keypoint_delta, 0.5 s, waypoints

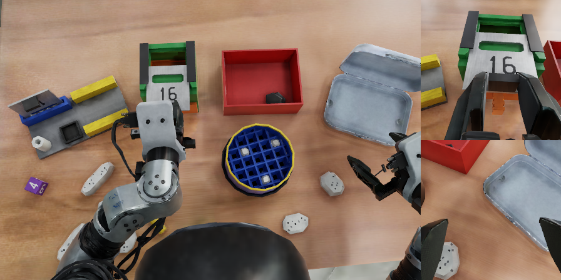R 281 598 139, -38 60 71, 89 2 46, 82. L -74 574 207, -2 42 91, 100 -4 5, 26. Camera 689, 0 97 25, 100 0 0

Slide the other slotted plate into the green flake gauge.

R500500500496500498504500502 L501501504473499499524497502
